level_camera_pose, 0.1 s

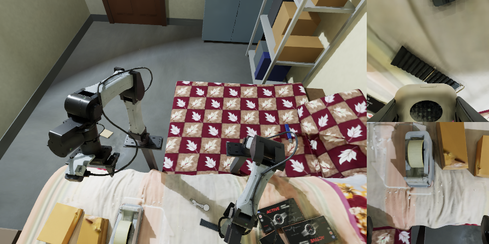R -288 609 200, -3 88 -47, -100 1 9, 98. L 246 944 101, 23 97 9, -76 12 64, 49. Camera 1025, 0 84 55, 100 0 0
R428652300497588453400501509098 L561736275523597509424512564049

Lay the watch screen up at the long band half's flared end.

L561734274521598506424513563035
